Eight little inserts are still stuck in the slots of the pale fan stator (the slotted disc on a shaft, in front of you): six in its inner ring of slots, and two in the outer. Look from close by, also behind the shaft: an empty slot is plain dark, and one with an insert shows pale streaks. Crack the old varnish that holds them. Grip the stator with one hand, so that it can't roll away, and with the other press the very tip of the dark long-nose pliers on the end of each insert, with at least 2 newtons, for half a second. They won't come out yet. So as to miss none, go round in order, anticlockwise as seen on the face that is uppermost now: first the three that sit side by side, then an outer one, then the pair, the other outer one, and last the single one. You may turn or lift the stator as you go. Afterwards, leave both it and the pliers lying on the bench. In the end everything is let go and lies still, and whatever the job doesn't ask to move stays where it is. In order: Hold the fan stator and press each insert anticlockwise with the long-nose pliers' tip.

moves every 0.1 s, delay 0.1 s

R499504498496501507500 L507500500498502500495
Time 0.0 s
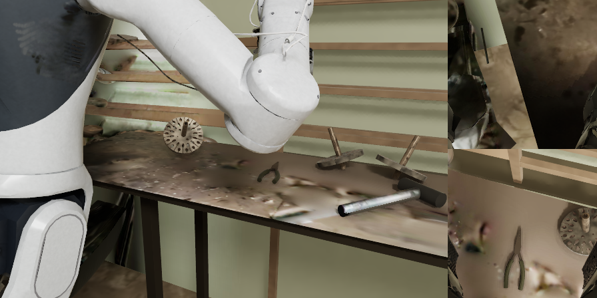C516 R541520491515558580598500482121e517521375 L377549548556560558573498432120e329535437

R499508496493501513500 L513501500496504501495
R502509496490503517500 L520500501494505501492
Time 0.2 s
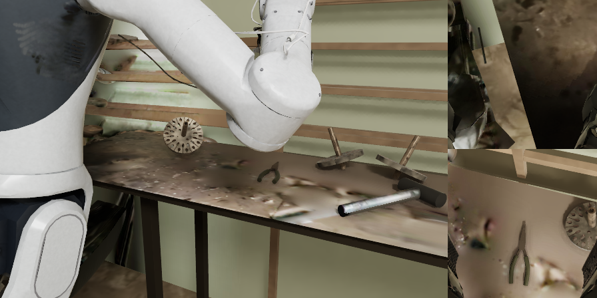C516 R540521491511562578598507481120e518520376 L379549548556561555572497430118e329536438

R503512496487504520500e526467507 L524500501493506501495
R505511498485506520500e530458508 L526499502494507501492
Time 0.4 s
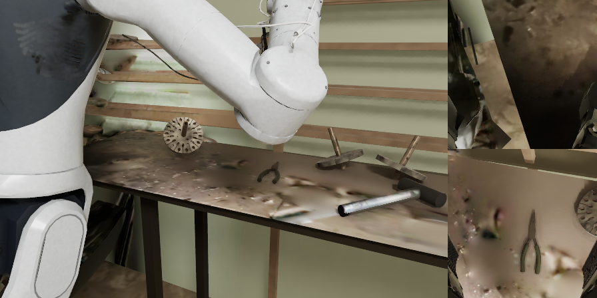C516 R539524490503569573596519478120e521517379 L383549548558565550569494428113e328536443

R510513497482508518500 L525499502494507501494e486497534
R509512499482509517500 L526499502493506500491e482493536
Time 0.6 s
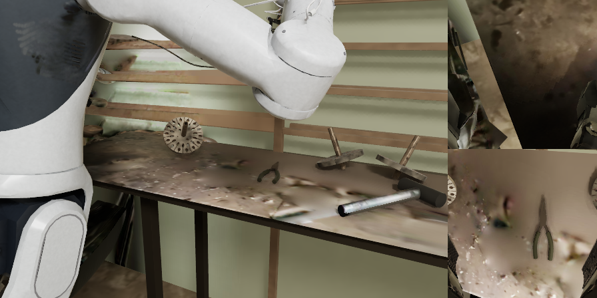C516 R540526489495577564591530470120e527509381 L388549548560567544566490425108e327537450

R509511501483511516500 L524501501493507502494
R507510502484513514500e514477525 L525501501493507502492
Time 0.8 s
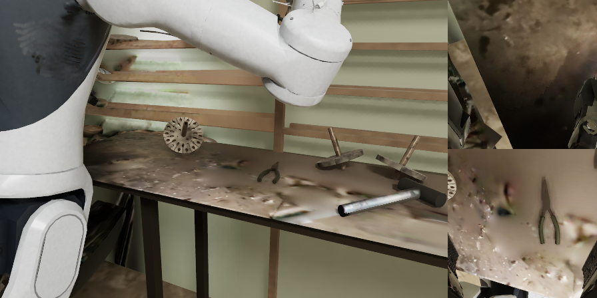C516 R542529488489584553584536459120e530506386 L393549548561570538562487423103e324536457

R506511502483514513500e516464519 L525499502494506501494e490490538
R509513496482516510500 L525499502494506501492e487485539
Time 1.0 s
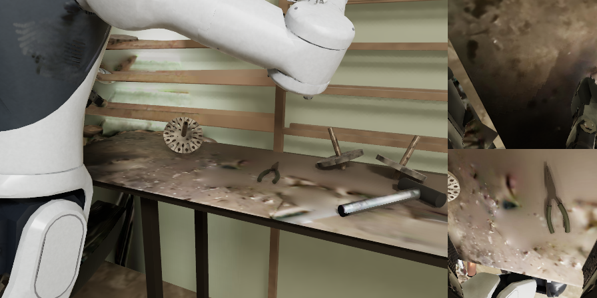C516 R542532489484589544575540447120e533501392 L399550548562572531559483421098e323535464

R507512495482518508500 L523501502494507502494
R503513494483519507500 L524500502493507501492
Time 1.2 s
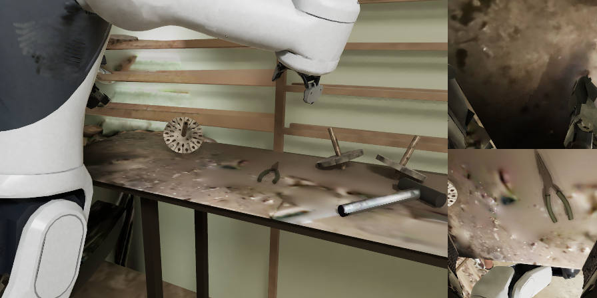C516 R543535488482592534564537433120e535495395 L404550548563574525555480419093e322532472

R503513493485520506500 L525499502493506501494e502487537
R500514491486521505500 L525499502493506501492e499483538
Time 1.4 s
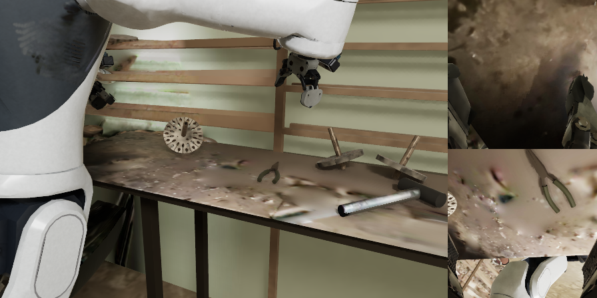C516 R543538487481595525551531420120e537490398 L409550548564575518552475418089e323531478

R499516488487519507500 L523501502494507502494
R497509493492512503500 L514501502497504501500
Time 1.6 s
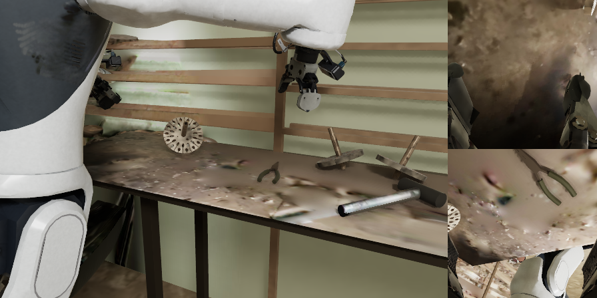C516 R542541486479596519538525411120e537486399 L414550549564576511548471417084e323528485

R501509490491519498500e496409509 L515499502496504501494e502488522
R499511484488527499500e490405515 L520500501494505501495e506484529
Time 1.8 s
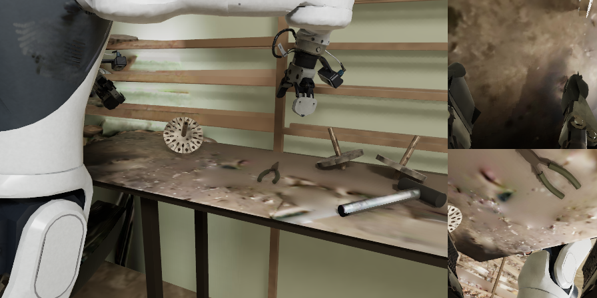C516 R539543487476596516533524409120e538477402 L418550548564577505545468417080e325526491

R503517472485537499500e483406517 L523500503494506502492
R511520462483545499500e480416514 L525500502493506501494
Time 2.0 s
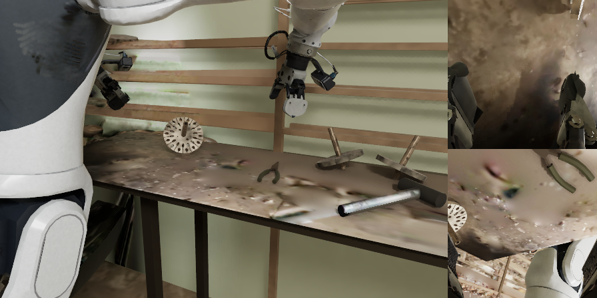C516 R535545488475596515528522407120e537470404 L421550549563578501543466416077e327524495

R515521455483550498500e482432505 L526499501493507501491e520487527
R515522451482554498500e484447498 L525500501493507501494e518483528
